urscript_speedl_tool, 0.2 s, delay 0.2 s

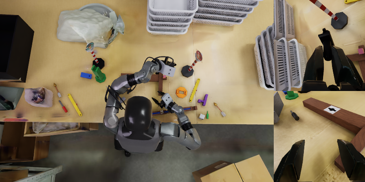R 118 1276 253, -71 34 61, 68 10 73, 49. L 177 1100 390, 67 67 32, -24 60 -76, 12. Camera 1340, 0 98 22, 100 0 0

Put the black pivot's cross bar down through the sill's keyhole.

speedl(in_tool([0.000, 0.000, 0.000, 0.00, 0.00, 0.00]), a=5) # right
rq_move(100) # right
speedl(in_tool([-0.158, 0.149, 0.072, -0.76, -0.72, 0.07]), a=5) # left
rq_move(255) # left
